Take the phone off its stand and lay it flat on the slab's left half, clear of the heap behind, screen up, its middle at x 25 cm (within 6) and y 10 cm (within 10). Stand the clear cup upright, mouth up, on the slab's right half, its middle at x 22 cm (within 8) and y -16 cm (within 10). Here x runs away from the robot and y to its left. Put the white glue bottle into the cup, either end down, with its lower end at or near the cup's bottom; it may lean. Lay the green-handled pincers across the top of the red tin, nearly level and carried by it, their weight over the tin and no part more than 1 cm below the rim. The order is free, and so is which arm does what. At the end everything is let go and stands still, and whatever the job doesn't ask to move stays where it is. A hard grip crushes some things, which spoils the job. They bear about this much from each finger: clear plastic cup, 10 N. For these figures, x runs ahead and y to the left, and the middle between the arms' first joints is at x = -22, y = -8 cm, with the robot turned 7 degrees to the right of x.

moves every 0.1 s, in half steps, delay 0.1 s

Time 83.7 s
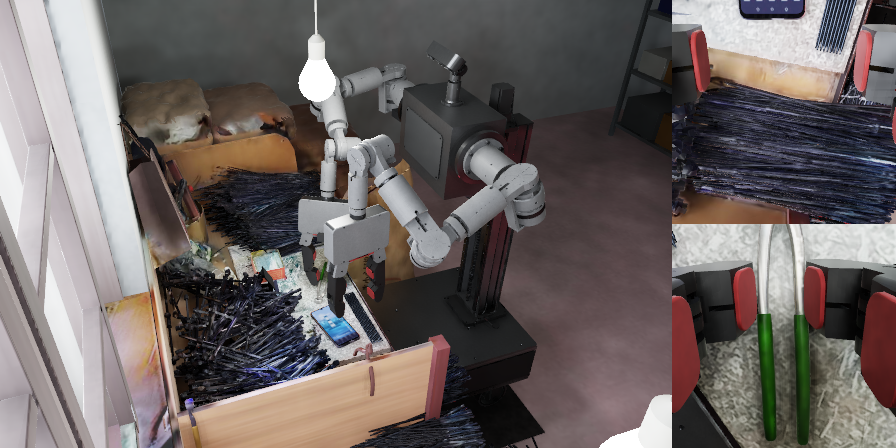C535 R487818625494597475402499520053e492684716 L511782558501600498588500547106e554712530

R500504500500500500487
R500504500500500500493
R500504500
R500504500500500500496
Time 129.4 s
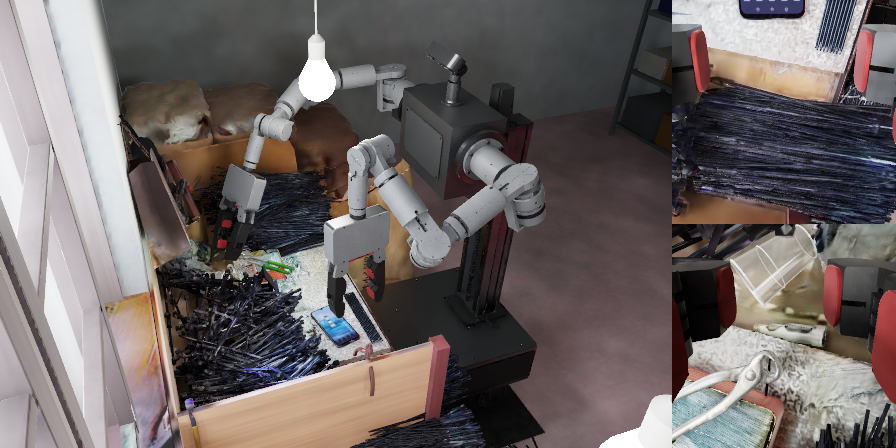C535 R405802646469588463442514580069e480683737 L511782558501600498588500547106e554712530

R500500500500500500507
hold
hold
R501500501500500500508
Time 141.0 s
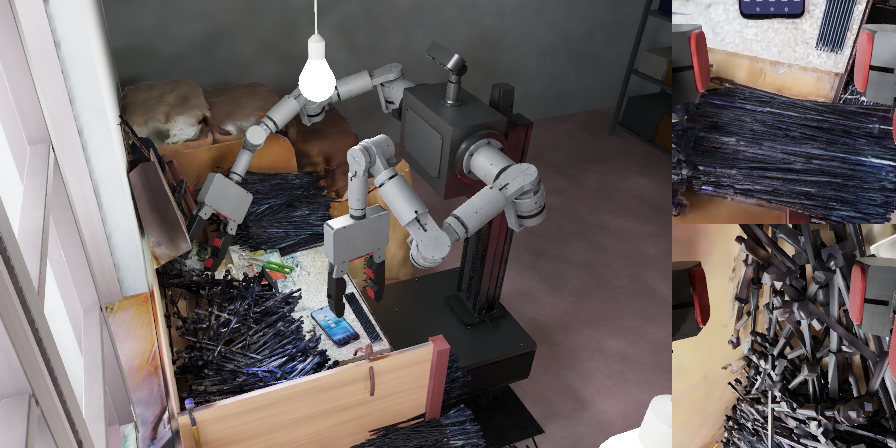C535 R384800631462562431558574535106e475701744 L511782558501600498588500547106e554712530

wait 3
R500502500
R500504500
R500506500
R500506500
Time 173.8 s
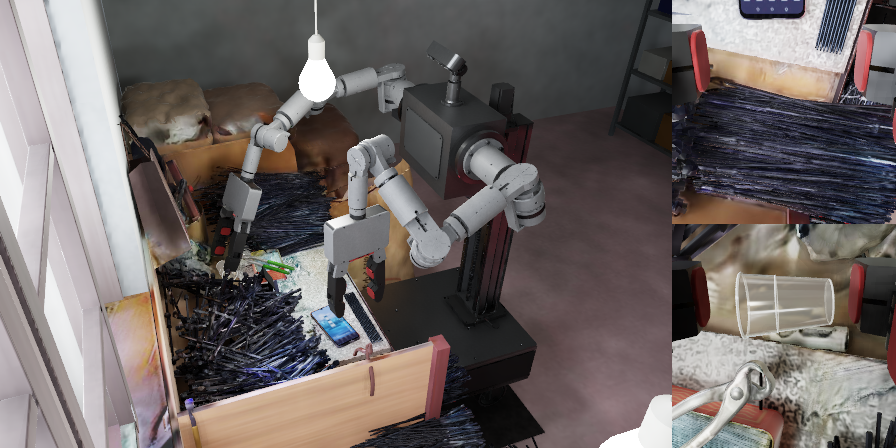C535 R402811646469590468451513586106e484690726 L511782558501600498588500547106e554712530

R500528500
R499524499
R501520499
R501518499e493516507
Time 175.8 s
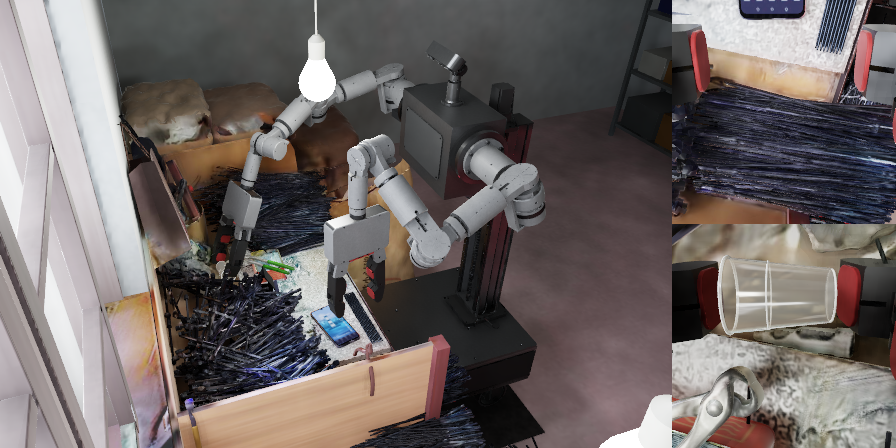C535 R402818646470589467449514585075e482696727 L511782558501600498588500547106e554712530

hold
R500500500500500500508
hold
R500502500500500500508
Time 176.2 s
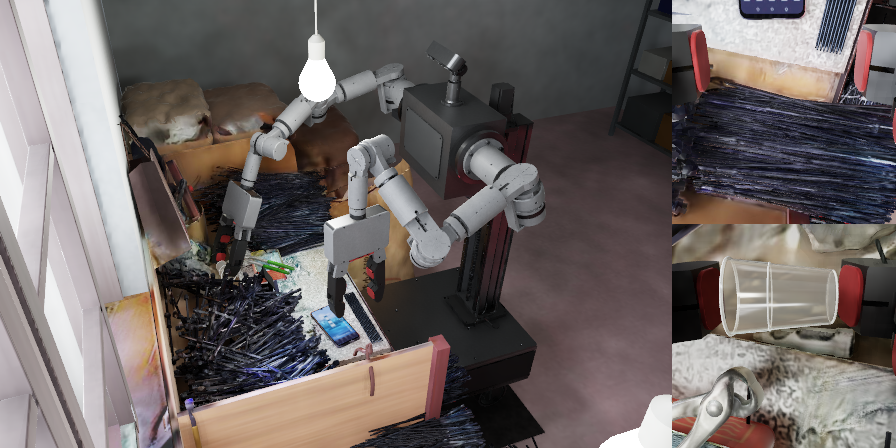C535 R402818646470589467449514585075e482696727 L511782558501600498588500547106e554712530

hold
R500500500500500500509
hold
R500500500500500500508
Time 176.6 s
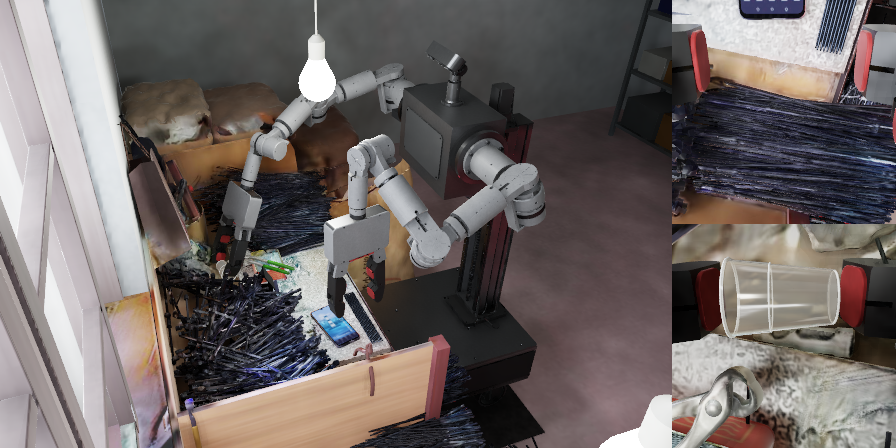C535 R402818646470589467449514585074e482696727 L511782558501600498588500547106e554712530

hold
R500500500500500500508
hold
R500500500500500500507
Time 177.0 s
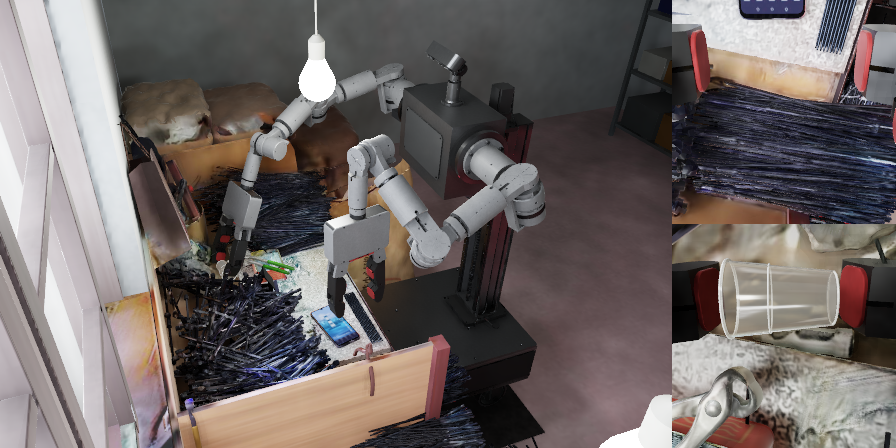C535 R402818646469589467449513585073e482696727 L511782558501600498588500547106e554712530

hold
R500500500500500500505
hold
R501500501500500500505
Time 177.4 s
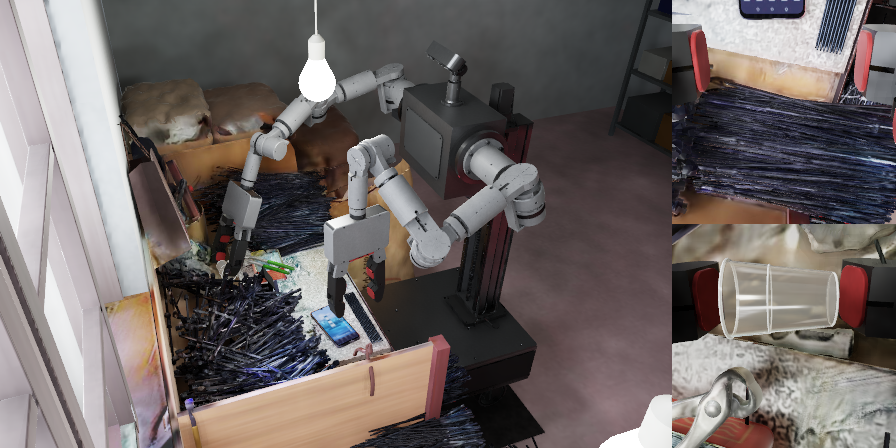C535 R402818646469589467449513585073e482696727 L511782558501600498588500547106e554712530

R501500501500500500506
hold
R499500499500500500507
hold
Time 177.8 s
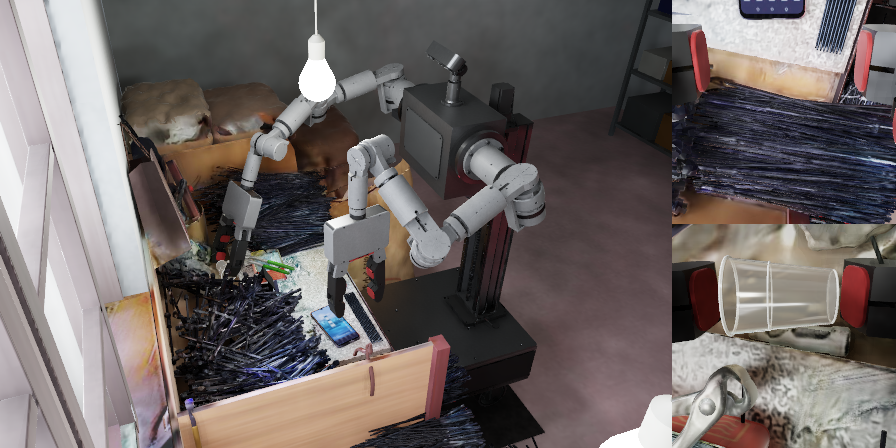C535 R402818647469590468449513585074e482696727 L511782558501600498588500547106e554712530

R500500500500500500507
hold
R500500500500500500508
hold
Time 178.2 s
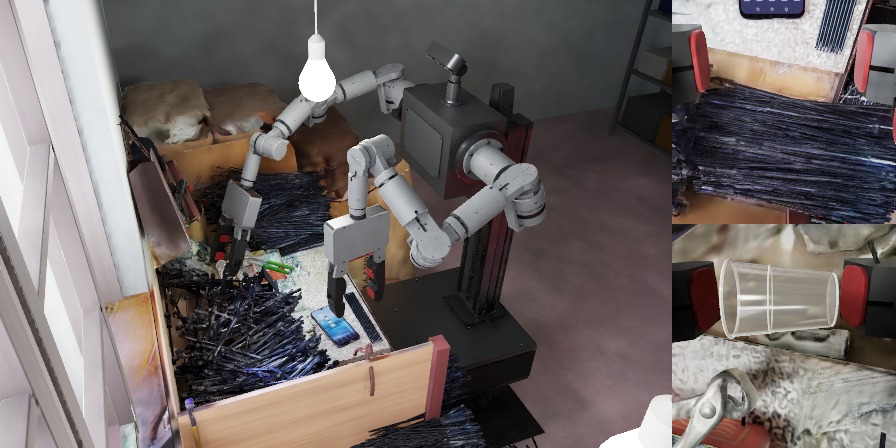C535 R401818646469589468449513585075e482696727 L511782558501600498588500547106e554712530

R500500500500500500508
hold
R500500500500500500509
hold
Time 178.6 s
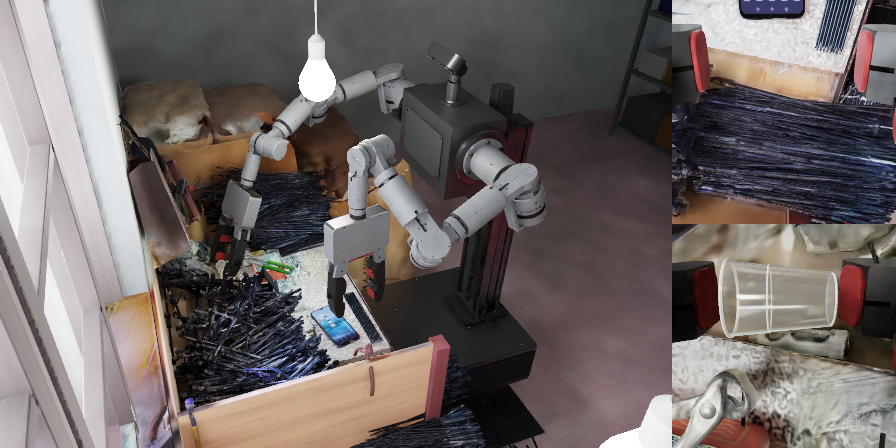C535 R401818646469589468449513585074e482696727 L511782558501600498588500547106e554712530

R501500501500500500508
R500500500
R499500499500500500506
R500500500500500500505
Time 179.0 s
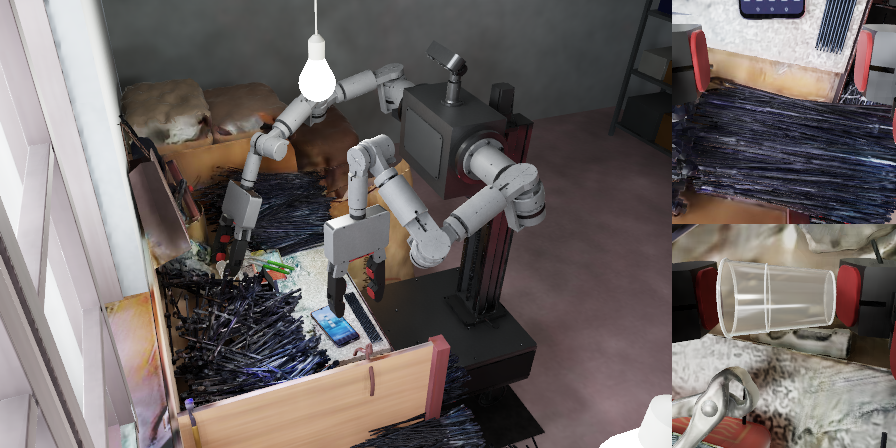C535 R401818647469589468449513585072e482696727 L511782558501600498588500547106e554712530

R501500501500500500505
R500500500500500500505
R500500500500500500507
hold
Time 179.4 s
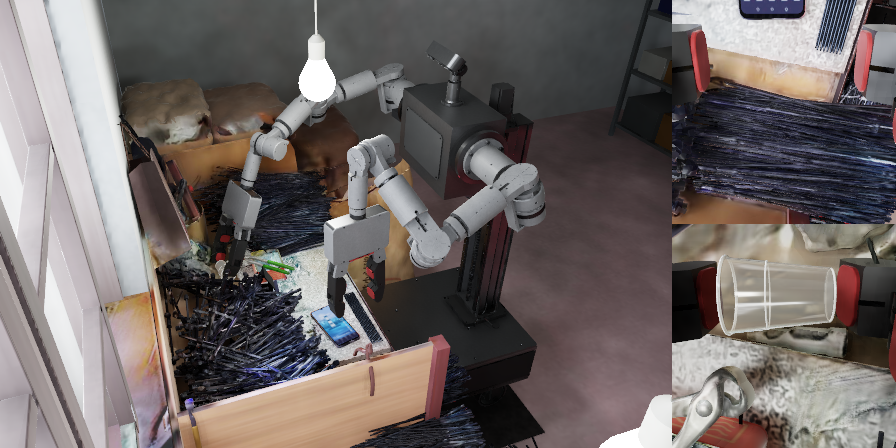C535 R401818647469590468449513585073e482696727 L511782558501600498588500547106e554712530

R500500500500500500505
R500500500500500500505
hold
R500500500500500500507
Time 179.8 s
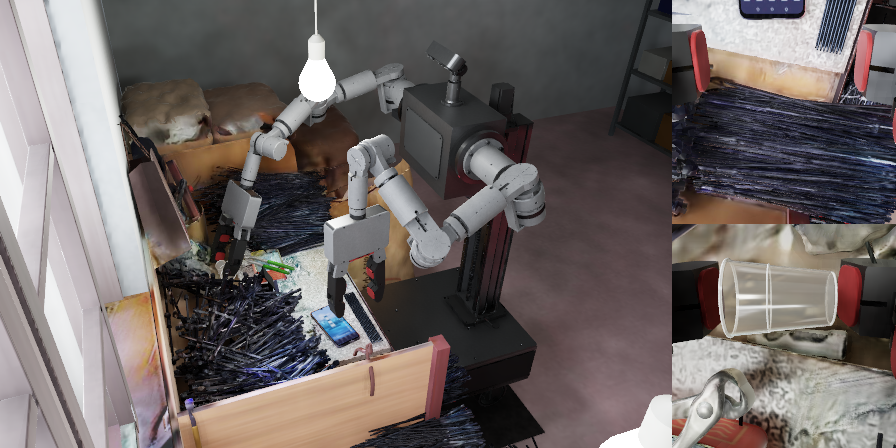C535 R401818647469589468449513585074e482696727 L511782558501600498588500547106e554712530

hold
R500500500500500500506
hold
R500500500500500500507
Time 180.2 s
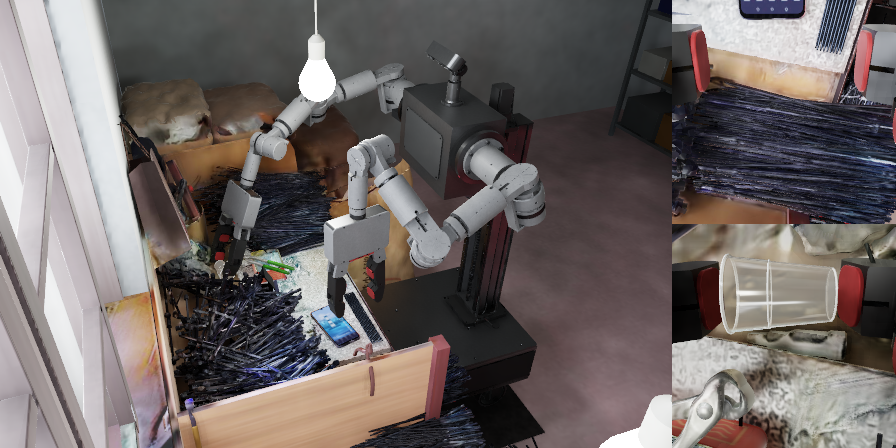C535 R401818647469589468449513585075e482696727 L511782558501600498588500547106e554712530

hold
R500500500500500500510
hold
R500500500500500500507
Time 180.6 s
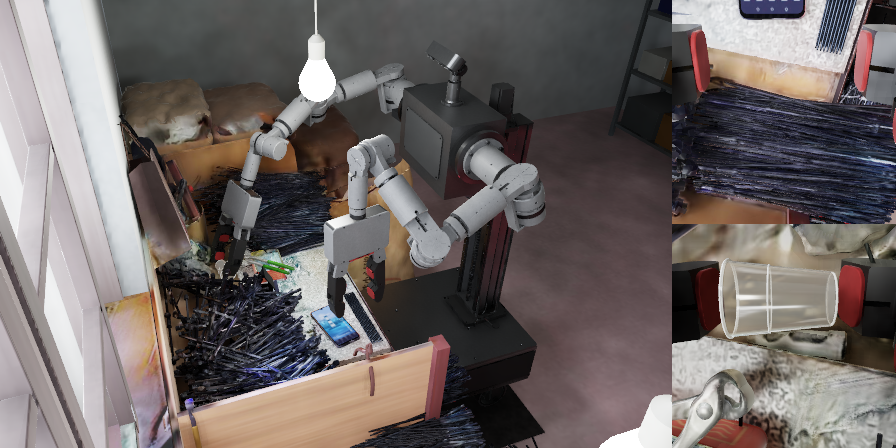C535 R401818647469589468449513585074e482696727 L511782558501600498588500547106e554712530

hold
R500500500500500500506
R500500500500500500506
R500500500500500500506
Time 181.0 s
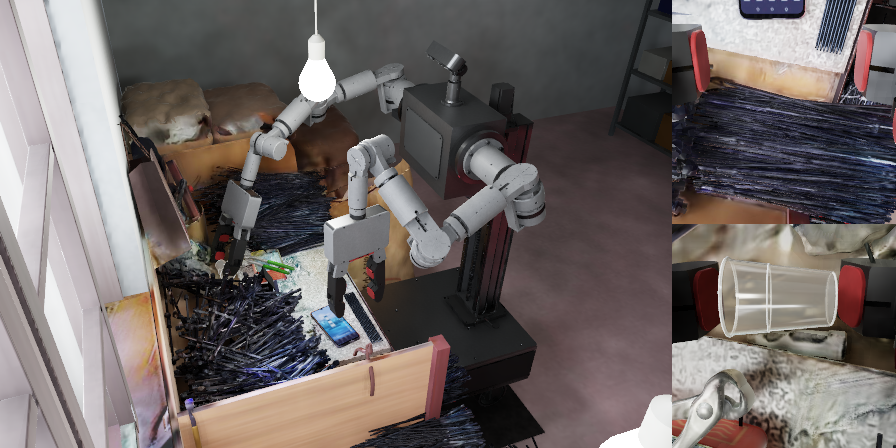C535 R401818647469589468449513585074e482696727 L511782558501600498588500547106e554712530

R500500500500500500505
hold
R500500500500500500505
hold
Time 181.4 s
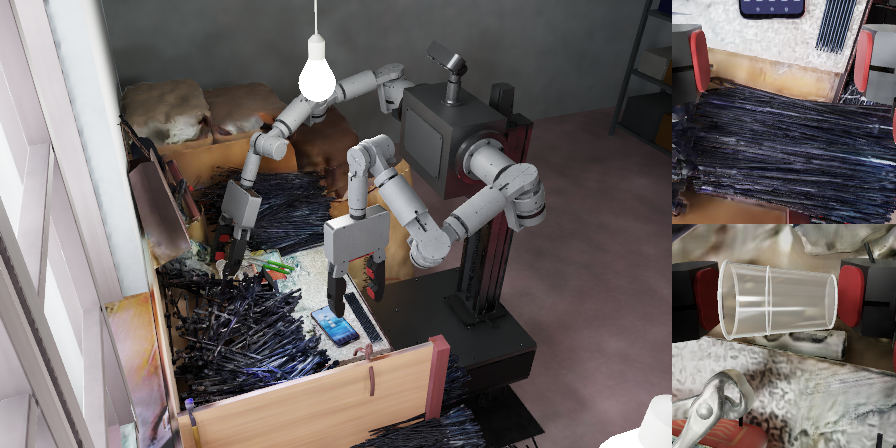C535 R401818647469589468449513585074e482696727 L511782558501600498588500547106e554712530

R500500500500500500508
hold
R500500500500500500508
hold
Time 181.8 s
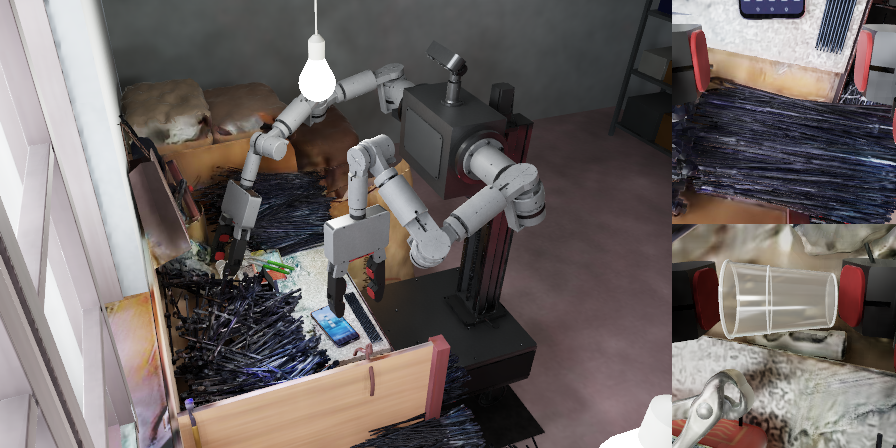C535 R401818647469589468449513585074e482696727 L511782558501600498588500547106e554712530

R500500500500500500510
hold
R500488500500500500508
R501476501
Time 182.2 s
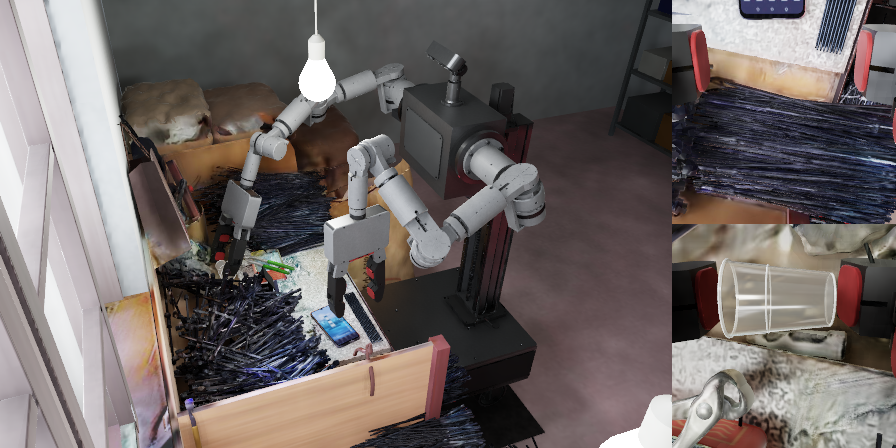C535 R401818647469589468449513585073e482695727 L511782558501600498588500547106e554712530

R503466503500500500508
R500460503
R500460503500500500506
R501458501
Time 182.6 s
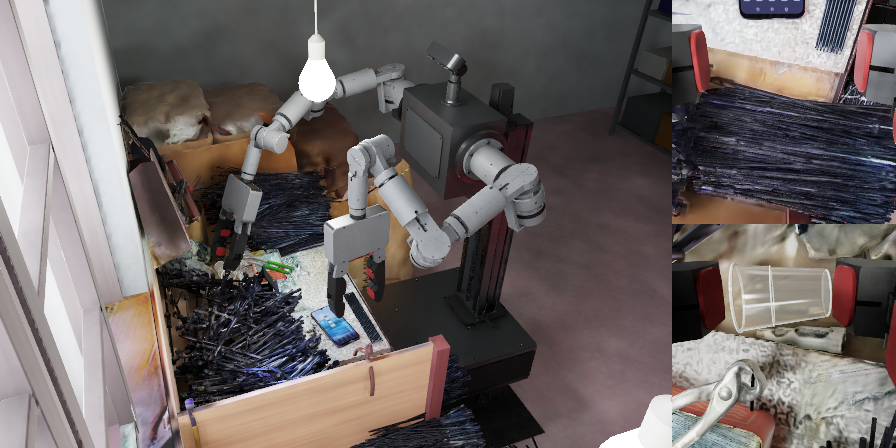C535 R402811647469590468448513585075e482690729 L511782558501600498588500547106e554712530

R506454503
R509446502
R507446504500500500505
R509448505
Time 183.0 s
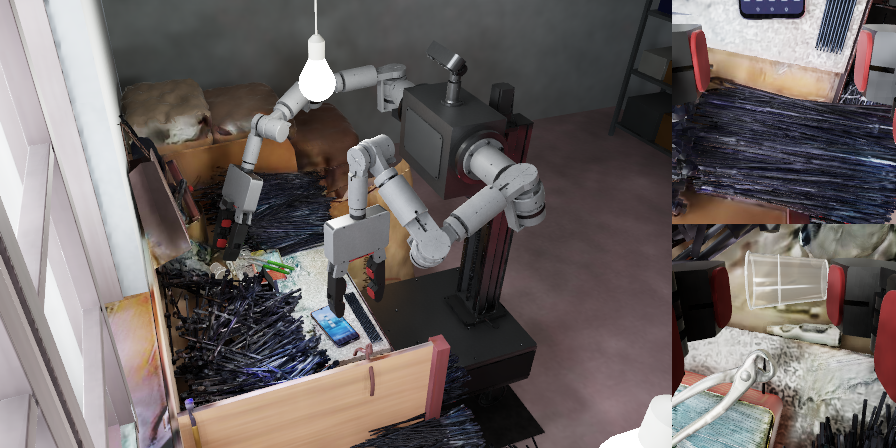C535 R404801648469590468448513585073e482683731 L511782558501600498588500547106e554712530

R509462502
R504474501
R501486501
R500496500
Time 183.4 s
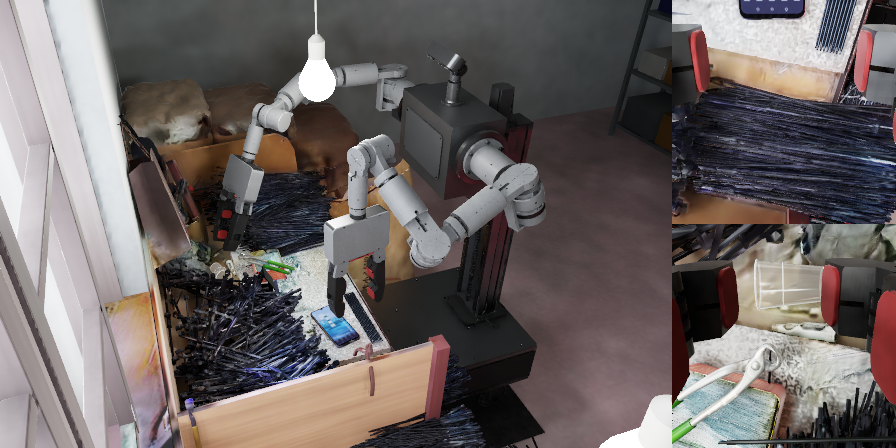C535 R405794648469590468448513585070e483678733 L511782558501600498588500547106e554712530

R500500500500500500505
hold
hold
R500498500500500500505
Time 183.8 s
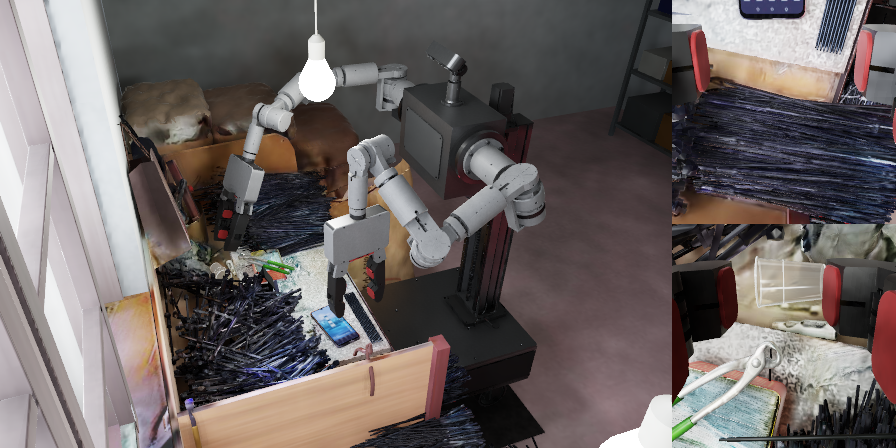C535 R405794648469590468448513585073e483678733 L511782558501600498588500547106e554712530

hold
hold
R500500500500500500506
hold
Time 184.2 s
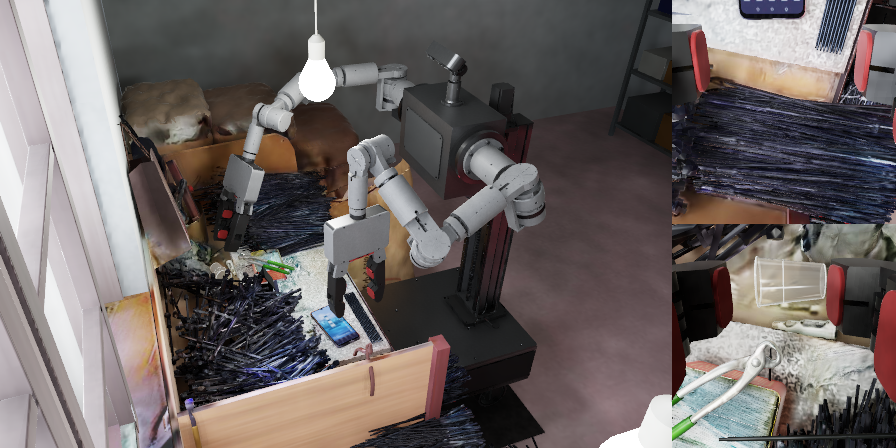C535 R405794648469590468448513585074e483678733 L511782558501600498588500547106e554712530

hold
R500500500500500500510
hold
hold
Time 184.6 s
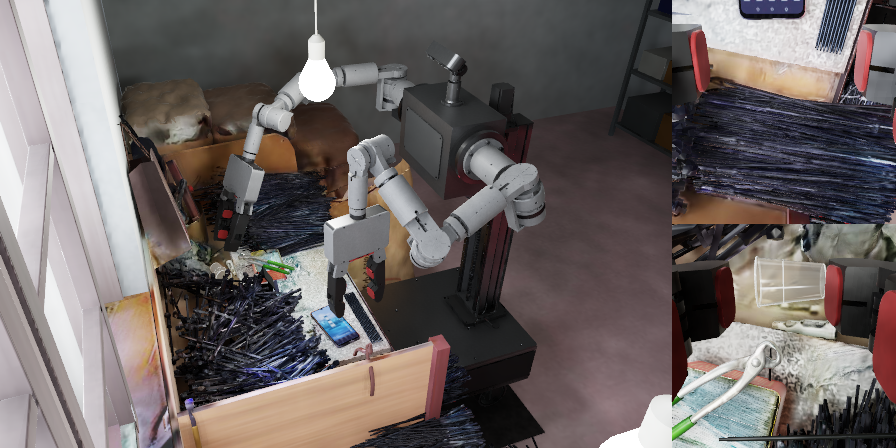C535 R405794648469590468448513585069e483678733 L511782558501600498588500547106e554712530

R500500500500500500508
hold
hold
R500500500500500500508
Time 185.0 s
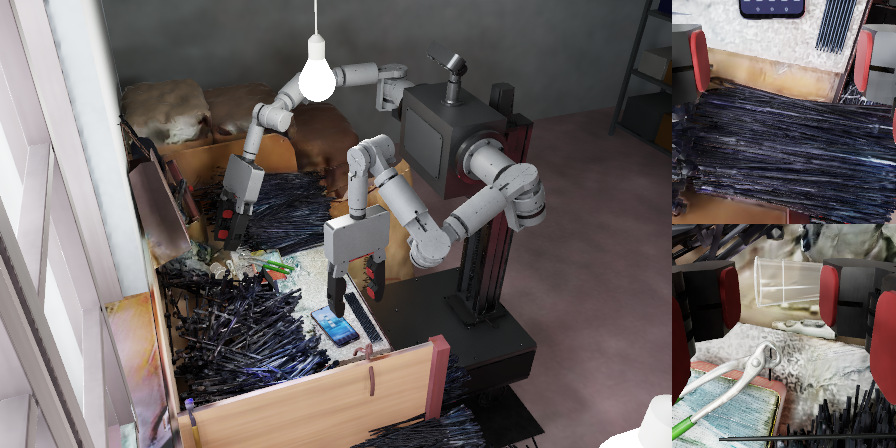C535 R405794648469590468448513585071e483678733 L511782558501600498588500547106e554712530

hold
hold
R500500500500500500506
hold
